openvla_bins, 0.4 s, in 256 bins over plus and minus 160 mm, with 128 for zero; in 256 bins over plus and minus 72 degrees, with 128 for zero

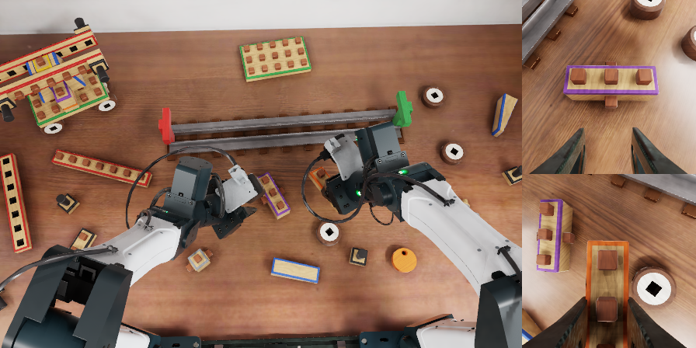R 141 29 851, -37 7 93, 83 -42 37, 31. L -30 59 881, 61 -7 79, 50 80 -31, 38. Camera 898, -1 -35 -94

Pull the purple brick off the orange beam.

91 120 165 144 132 136 0 128 128 128 128 128 128 105
